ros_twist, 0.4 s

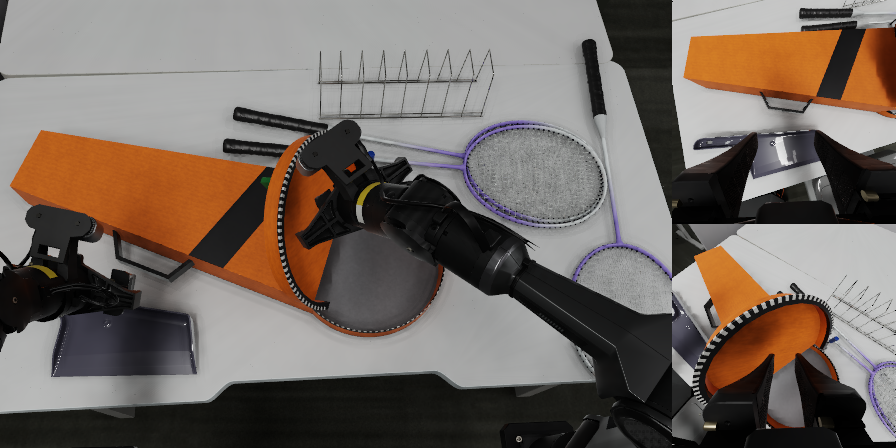R 335 -22 216, 48 35 -80, 60 -80 0, 25. L 257 286 166, 45 -12 -89, -25 -97 0, 72. Camera -1 6 908, 39 -4 -92, -5 -100 2

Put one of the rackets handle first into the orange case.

right_twist: {linear: {x: 0.036, y: -0.056, z: -0.028}, angular: {x: -0.11, y: 0.03, z: 0.18}}
right_gripper: {position: 0.026}
left_twist: {linear: {x: 0.000, y: 0.000, z: 0.000}, angular: {x: 0.00, y: 0.00, z: 0.00}}
left_gripper: {position: 0.072}
